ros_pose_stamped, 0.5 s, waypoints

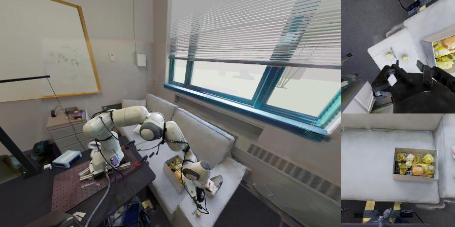R 387 -544 178, -3 0 -100, 51 86 -2, 62. Camera -73 -677 1075, 62 64 -45, 74 -67 6
pose: {position: {x: 0.3870, y: -0.5443, z: 0.1783}, orientation: {x: -0.262, y: -0.965, z: 0.005, w: 0.013}}
gripper: {position: 0.0619}

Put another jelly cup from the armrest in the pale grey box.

pose: {position: {x: 0.3951, y: -0.5525, z: 0.1446}, orientation: {x: -0.262, y: -0.965, z: -0.002, w: 0.000}}
gripper: {position: 0.0623}
